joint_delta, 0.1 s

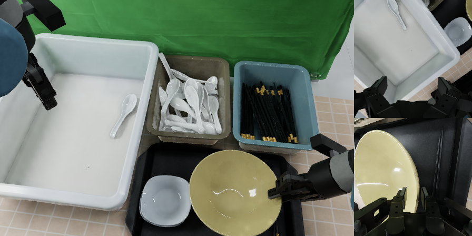R joints -211 -104 145 -110 -63 -40, 307 -200 90, -3 56 -83, 5 -83 -56, 26. L joints -203 -116 111 -85 -91 17, 334 303 351, 0 -2 -100, -64 -77 1, 85. Camera 4 -2 792, 57 8 -82, 14 -99 0

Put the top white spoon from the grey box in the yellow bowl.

R549463428545460556501
